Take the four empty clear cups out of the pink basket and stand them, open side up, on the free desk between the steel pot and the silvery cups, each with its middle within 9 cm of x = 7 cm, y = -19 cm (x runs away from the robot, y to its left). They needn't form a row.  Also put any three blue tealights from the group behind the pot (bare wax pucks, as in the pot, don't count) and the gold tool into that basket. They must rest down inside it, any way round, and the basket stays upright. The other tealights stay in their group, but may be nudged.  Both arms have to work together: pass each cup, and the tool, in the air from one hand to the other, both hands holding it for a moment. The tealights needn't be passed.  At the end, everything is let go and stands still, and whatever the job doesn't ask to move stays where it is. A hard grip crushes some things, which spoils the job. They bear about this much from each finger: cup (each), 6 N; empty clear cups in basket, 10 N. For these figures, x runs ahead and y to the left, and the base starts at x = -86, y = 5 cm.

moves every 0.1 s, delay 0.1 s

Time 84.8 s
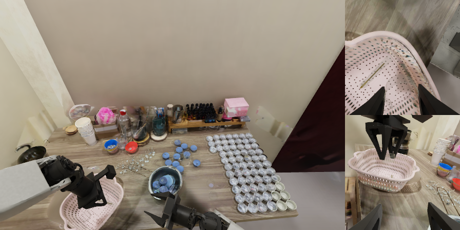C540 R475658311407510535533479592054e605651218 L435661316532594510557489418040e359574228 E500540

R494501502 L525499498502483498500
R488501504 L526500497499484502500
R485500506 L529500499497485504500
R483500505 L534499500496485503500
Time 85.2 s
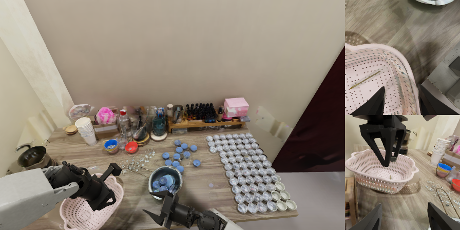C540 R472657313407509535533479592054e602652220 L443660317526595519576492436040e360577230 E500540

R485502505 L530500499495486502500
R488502505 L526497501496487502500
R491501504 L522494504498490502500
R495501502 L515496502499496500500
